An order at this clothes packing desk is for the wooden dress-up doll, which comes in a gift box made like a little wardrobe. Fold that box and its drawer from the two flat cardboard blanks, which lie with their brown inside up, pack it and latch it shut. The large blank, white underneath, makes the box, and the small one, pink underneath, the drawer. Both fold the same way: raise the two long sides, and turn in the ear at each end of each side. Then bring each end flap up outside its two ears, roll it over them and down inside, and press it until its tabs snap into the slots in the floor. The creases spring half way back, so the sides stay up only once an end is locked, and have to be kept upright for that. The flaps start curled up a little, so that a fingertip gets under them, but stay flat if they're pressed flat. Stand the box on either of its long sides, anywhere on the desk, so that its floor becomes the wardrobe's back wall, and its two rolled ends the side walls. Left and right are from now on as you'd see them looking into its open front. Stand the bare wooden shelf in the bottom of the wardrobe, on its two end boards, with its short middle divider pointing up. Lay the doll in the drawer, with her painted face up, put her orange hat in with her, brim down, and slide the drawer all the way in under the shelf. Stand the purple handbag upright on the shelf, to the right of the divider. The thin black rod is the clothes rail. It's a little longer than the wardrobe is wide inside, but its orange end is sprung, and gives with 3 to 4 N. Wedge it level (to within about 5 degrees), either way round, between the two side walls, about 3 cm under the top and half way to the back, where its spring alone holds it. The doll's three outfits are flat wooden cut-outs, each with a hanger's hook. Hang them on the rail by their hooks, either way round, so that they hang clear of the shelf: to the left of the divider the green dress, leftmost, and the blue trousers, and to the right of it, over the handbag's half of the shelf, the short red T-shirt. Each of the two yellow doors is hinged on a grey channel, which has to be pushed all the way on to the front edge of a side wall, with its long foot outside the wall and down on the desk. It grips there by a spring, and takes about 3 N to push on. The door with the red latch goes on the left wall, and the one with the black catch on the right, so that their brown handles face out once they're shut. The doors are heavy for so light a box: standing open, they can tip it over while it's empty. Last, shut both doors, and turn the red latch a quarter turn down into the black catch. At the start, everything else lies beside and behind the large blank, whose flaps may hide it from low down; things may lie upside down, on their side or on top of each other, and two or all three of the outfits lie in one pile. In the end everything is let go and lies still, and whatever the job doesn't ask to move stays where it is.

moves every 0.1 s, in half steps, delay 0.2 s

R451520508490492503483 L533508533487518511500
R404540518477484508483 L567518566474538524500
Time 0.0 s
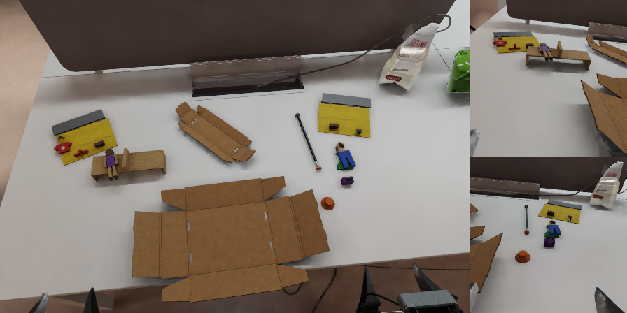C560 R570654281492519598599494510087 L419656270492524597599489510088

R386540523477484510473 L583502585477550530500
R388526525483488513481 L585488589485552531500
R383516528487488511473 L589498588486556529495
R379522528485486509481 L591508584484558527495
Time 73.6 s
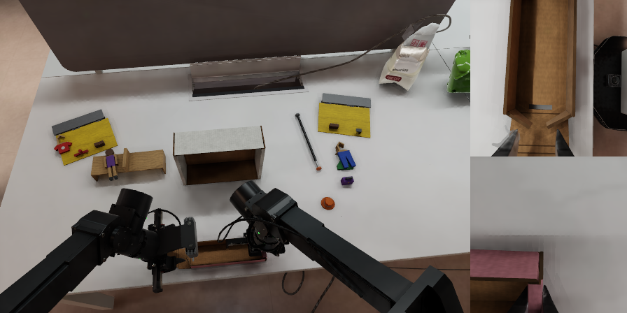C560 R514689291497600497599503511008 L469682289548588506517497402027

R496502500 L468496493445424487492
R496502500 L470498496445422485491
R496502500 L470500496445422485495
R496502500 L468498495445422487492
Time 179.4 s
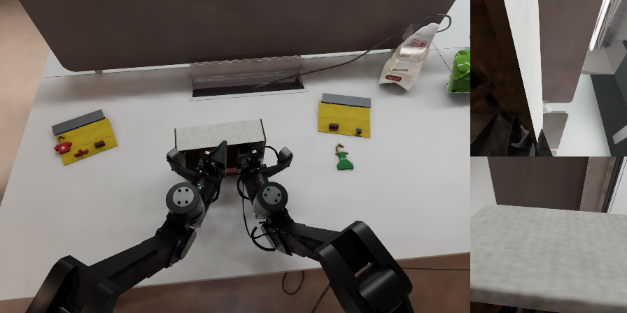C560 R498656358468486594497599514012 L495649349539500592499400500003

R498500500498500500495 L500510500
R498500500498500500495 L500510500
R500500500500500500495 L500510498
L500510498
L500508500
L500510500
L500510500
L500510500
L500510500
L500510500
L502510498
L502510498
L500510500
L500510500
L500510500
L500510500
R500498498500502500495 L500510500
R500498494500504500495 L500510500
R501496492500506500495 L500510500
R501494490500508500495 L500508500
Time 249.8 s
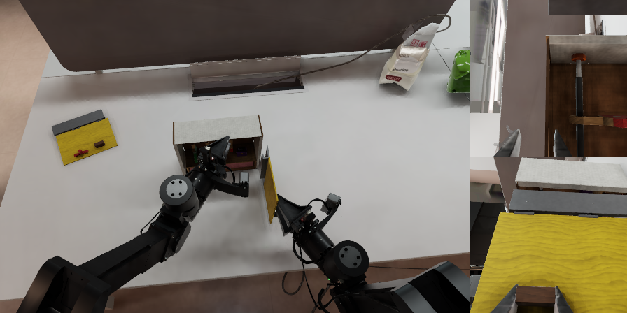C560 R516657317438497579499600503026 L495645350545497589502600503024

R498502506 L517506532
R498504506 L512508519
R497504508 L505510508
R497506510 L502508504
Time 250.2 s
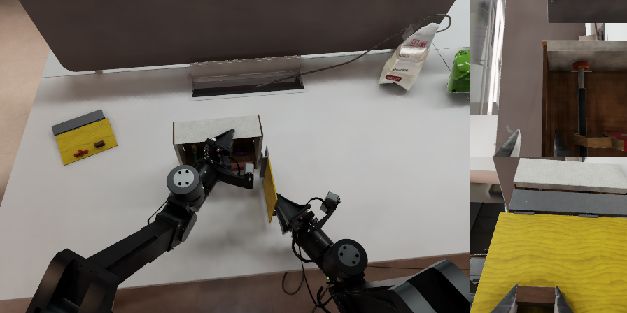C560 R516657317438497579499600503026 L498646355546497589502600503024

R497508510 L502508502
R497508510496500500490 L502508502
R497508512 L500506502500502500475
R497508514 L500500502500502500475
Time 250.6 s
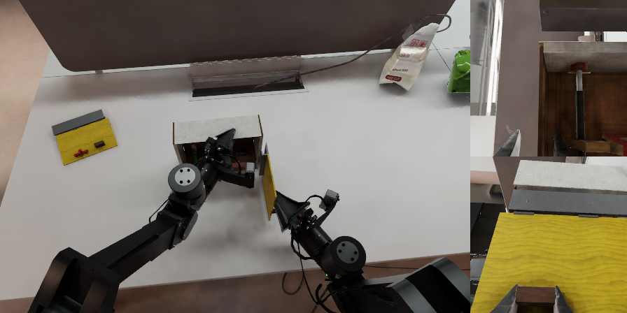C560 R515657319438497579499600503026 L499646356546497589502600502024

R497508512 L500504502500500500488
R497508510 L498514502
R497508508 L498516502
R498506506 L498514502
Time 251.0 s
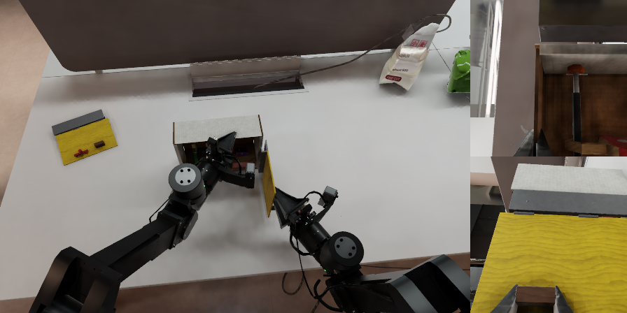C560 R515657321439497579499600503026 L499647356547497588502600502003

R496504502 L496514502
R496506500 L496514502
R496506500 L496514502
R496504500 L496514500
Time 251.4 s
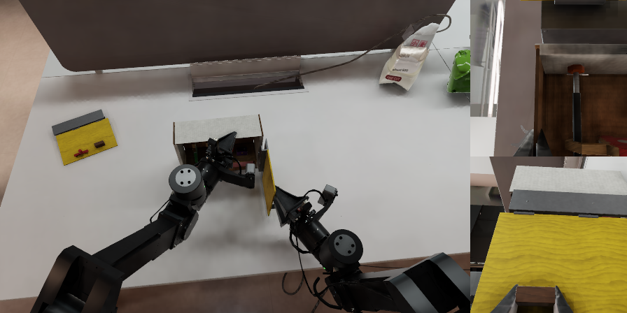C560 R515658322439497579499600502026 L499647356547496588502600503003

R496504500 L496514500
R498504500 L496512502
L498512502
L500512500
L500512500
L500510500
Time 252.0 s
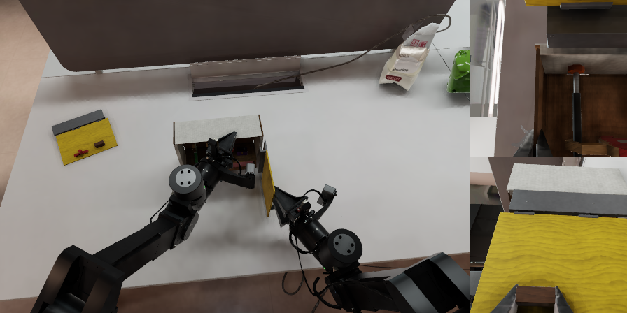C560 R515658322439498579499600502025 L499647356547496588502600504003

L500510500
L500510500
L500510500
L500508500
L500508500
L500508500
L500508500
L500508500
L500506500
L500506500
L500506498
L500506500
L500506500
L500506500
L500506498
R498500506 L500510498
R497502512 L500512500
R497502508 L500510500
R499502508 L500510500
R499502512 L500510498
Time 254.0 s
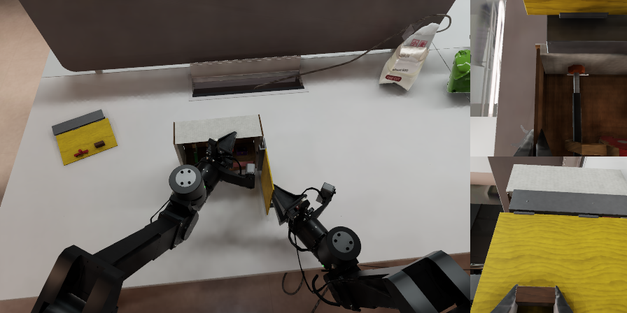C560 R515658323439498579499600502025 L499647356547496588502600504003

R499502510 L500512498
R497502508 L500510500
R497502512 L500510500
R497502508 L500512498
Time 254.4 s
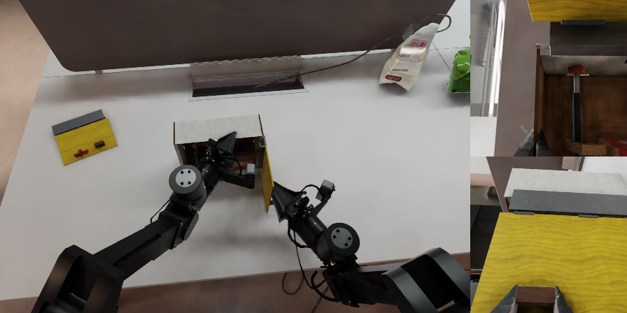C560 R515658325439498579499600502025 L499647356547495588502600504003

L500510498
L500510500
L500510500
L500510498
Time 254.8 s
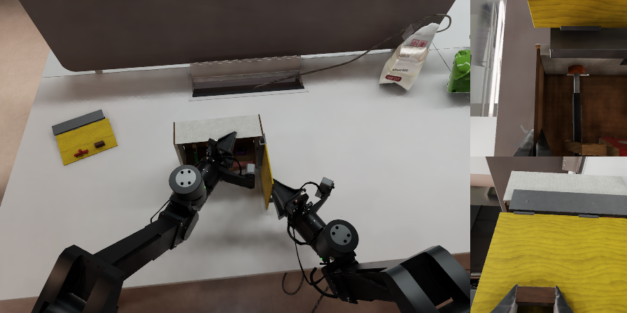C560 R515658327439498579499600502025 L499647356547495588503600504003

L500510498
L500510500
L500510500
L500512498
L500512498
L500510500
L500510500
L500512498
L500512498
R497502508 L500510500
R497502516 L500510500
R497502518 L500510500
R499504518 L500512498
R501504518 L502510496
R502504518 L506508497
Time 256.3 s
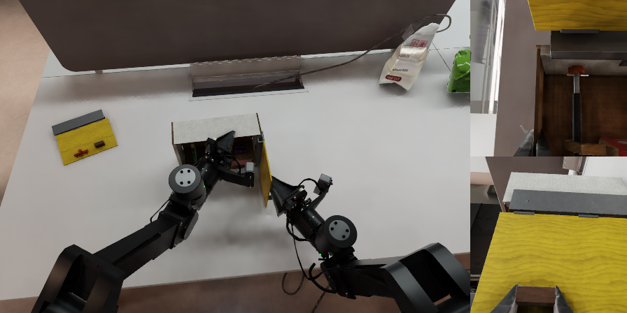C560 R514658329438498578499600502025 L498647357545495589503600504003

R504504520 L510508495498506502498
R506506523 L512508495498506502498
R508504519498506500490 L515508491498508502498
R511504513498506500490 L519508490498508502498
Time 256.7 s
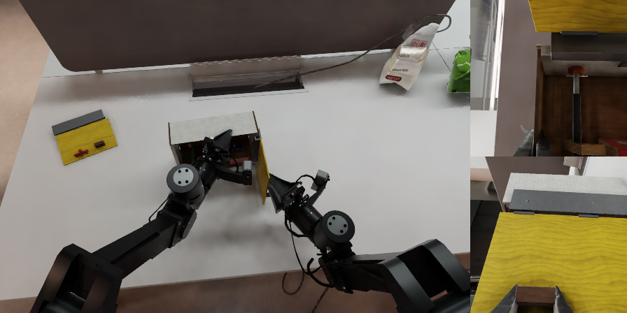C560 R512659330436497577499600502025 L496647358543495590503600504003

R511506511498508500490 L519508490498508502498
R509504511498508500490 L519508490498508502498
R509504511498508500490 L519508490498508502498
R511504511498508500490 L519508490498508502498
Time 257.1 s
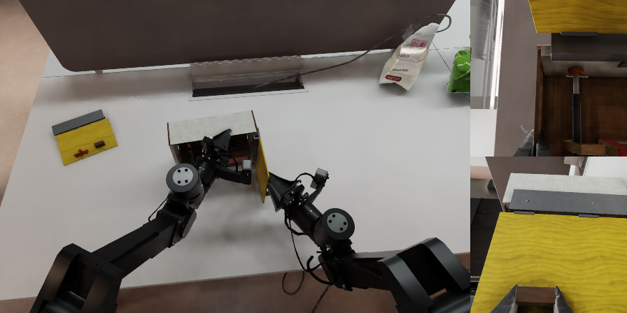C560 R512659331435497576499600502025 L496647358543495590503600504003

R511504511498508500490 L519508490498508502498
R509504509498508500490 L519508490498510502498
R509504509498508500490 L521508488498510502498
R511504509498508500490 L521508488498510502498
R511504509498508500490 L521508488498510502498
R511504509498506500490 L521508488498510502498
R509504507 L521508488498510502498
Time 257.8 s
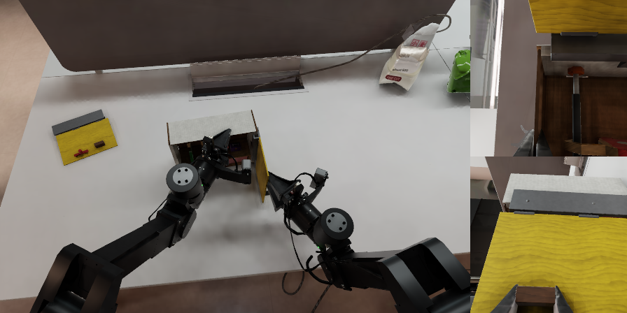C560 R512659331436497577499600502025 L496647358543495590503600504003

R507504507 L521508488498510502498
R508504505 L521508488498510502498
R508504505 L521508488498510502498
R508504505 L521508488498510502498
R508504505 L521508488498510502498
R506504502 L521508488498510502498
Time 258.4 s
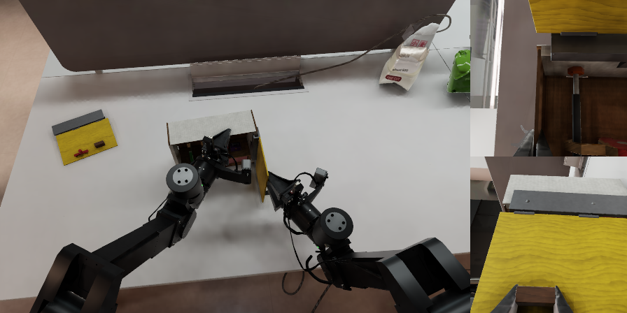C560 R512658332436497577499600502026 L496647358543495590503600504003

R506504502 L521508488498510502498
R506504502 L521508488498510502498
R506504502 L521508488498510502498
R504504502 L521508488498510502498
R504502502 L521508488498510502498
R504502502 L521508488498510502498
R504504502 L521508488498510502498
R504502502 L521508488498510502498
R504502502 L521508488498510502498
R504502502 L521508488498510502498
R504502502 L521508488498510502498
R504502502 L525508486498512502498
R504502504 L529508484498512502498
R503502506 L532508483498514502498
R503502506 L534508481498516502498
R503502508 L538510479498518502498
R503502508 L542510475498518502498
R503502506 L542508475498518502498
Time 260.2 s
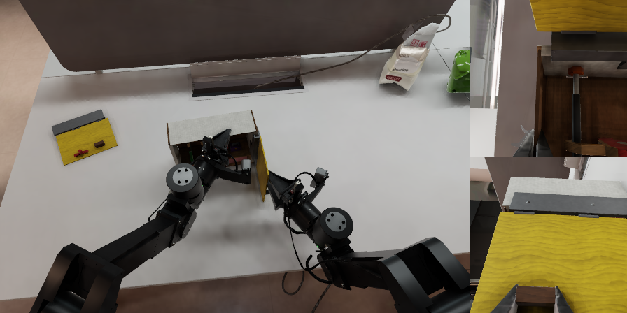C560 R512659332436497577499600503026 L496647358543495590503600504003

R503502506 L542508477498518502498
R503502506 L542510477498518502498
R503502506 L542510477498518502498
R504502504 L540510477498518502498
R504502504 L542508477498518502498
R504502504 L542508477498518502498
R504502504 L542510477498518502498
R504502504 L540510477498518502498
R504502504 L540508477498518502498
R504502504 L542508477498518502498
R504502504 L542510475498518504498
R504502504 L542508477498518502498
R500500500500500500490 L500500500500500500498
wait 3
L504506498
L504510498
R498500500 L504514498
R496500500 L504518498
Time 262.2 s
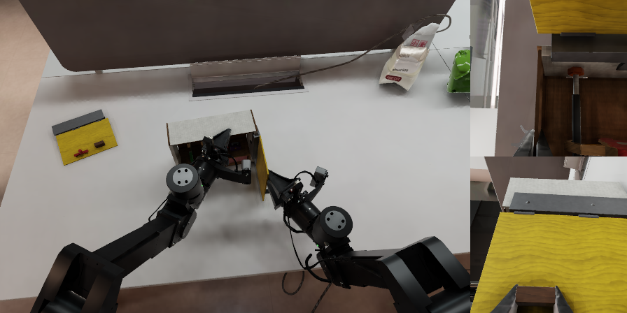C560 R512659333437497577499600503026 L496647358543494590503600505003

R494500500 L504518498
R492500499 L504516498
R492500501 L504516498
R492500505 L504518496
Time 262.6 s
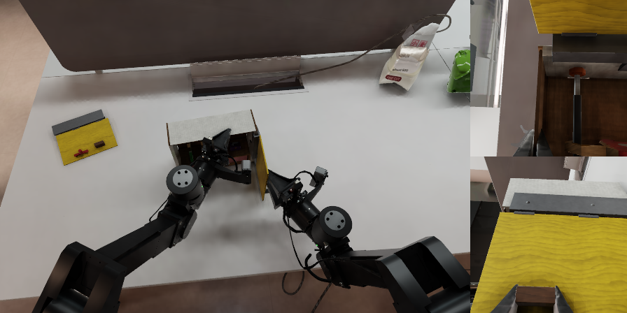C560 R512659333437497578499600503026 L495647358542492590504600507003

R492500505 L504518496
R492500505 L504516494
R489500507 L507518493496504502497
R489500507 L507518491496504502497
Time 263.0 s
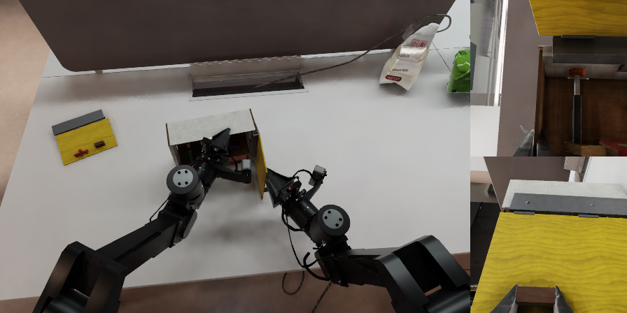C560 R511659334437497578499600503026 L495647358541492591504600507003

R491500507 L509516491496504504497
R492500505 L509518491494504503497
R491498507 L511516491496504502497
R491498507 L513514491496506502497
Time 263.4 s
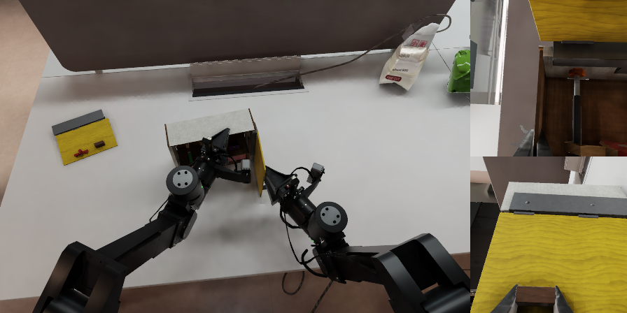C560 R511659336437497578499600503026 L495647358540492591504600507003

R494500505 L515514489496508504497
R496498504 L517516489496508504497
R496500502 L519516488496510504497
L519514488496510504497
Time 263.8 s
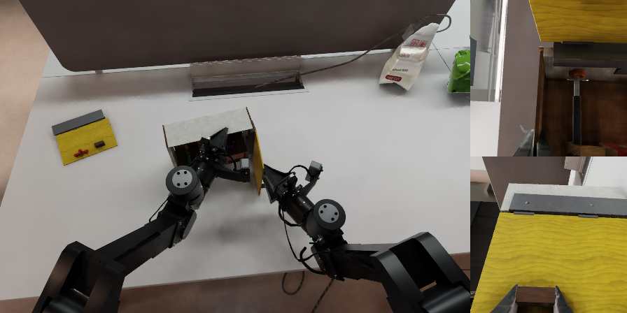C560 R510659336437497578499600503026 L494647359539492592504600507003

L519516488496510504497
L519514488496510504497
L519516488496510504497
L519516488496510504497
L519516488496510504497
L519516488496510504497
L519514488496510504497
L519514488496510504497
L519516488496510504497
R496498502 L517516489496510504497
R496498506 L517518493496510504497
R493498507 L516518495496510504497
R496500506 L516520495496510504497
R496498506 L517520491494510503497
R496498506 L517520489494510503497
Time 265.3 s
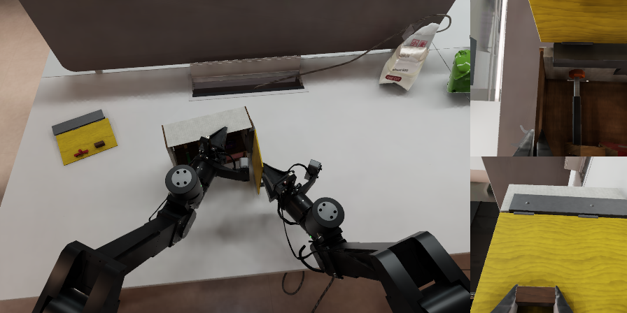C560 R509659337437497578499600503026 L493647359539492592504600508003

R496500504 L519520490494510503497
R496500502 L519518490496510504497
L519518488496510504497
L519520488496510504497
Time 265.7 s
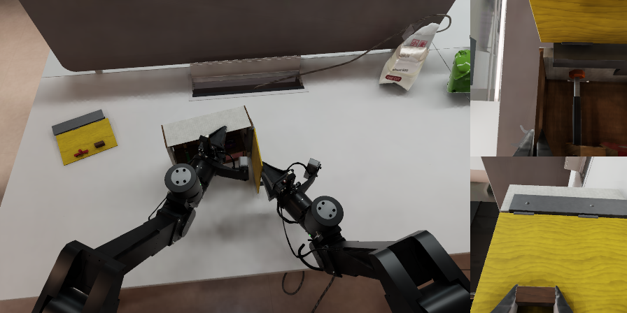C560 R509659338437497577499600503026 L493647360539492592504600507003

L521518488496510504497
L519518488496510504497
L519518488496510504497
L521518488496510504497
L519518488496510504497
L519518488496510504497
L521518488496510504497
L519518488496510504497
L521518488496510504497
R496498502 L517514491496510504497
R496498502 L512508495496510504497
R496498504 L508508497496510504497
R496498504 L504504498496510504497
L504504496496508502497
L506506497496506502497
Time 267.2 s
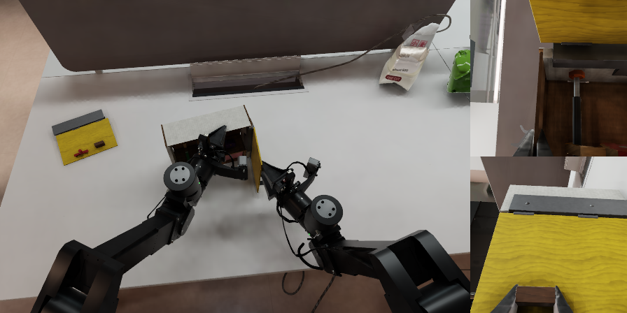C560 R509659339437498578499600503026 L493647360540493591504600506003

L506500497498504502514
L506498495498504502512
L506494495500504502523
L506484497502502502515
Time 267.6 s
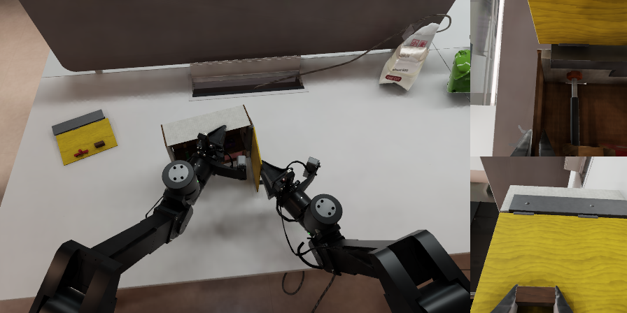C560 R509659339437498578499600502026 L493648361542495591504600504011

L504478496504502502508
L504472498508502503500
L497472486510502501500
L492472473510502501500
